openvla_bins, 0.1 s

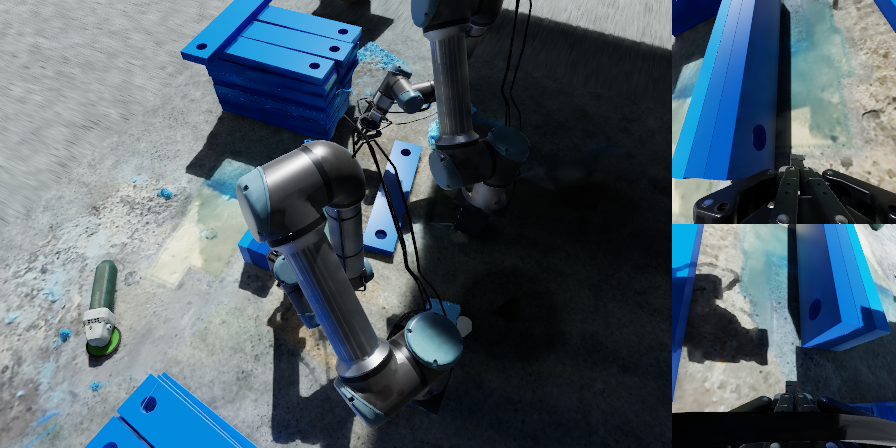R 83 -318 1574, -47 67 58, -85 -52 -9, 0. L -154 128 1278, -14 6 99, 85 52 9, 0. Camera 1212, 0 -55 -83

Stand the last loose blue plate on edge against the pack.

147 123 132 119 146 115 0 148 124 130 118 146 115 1
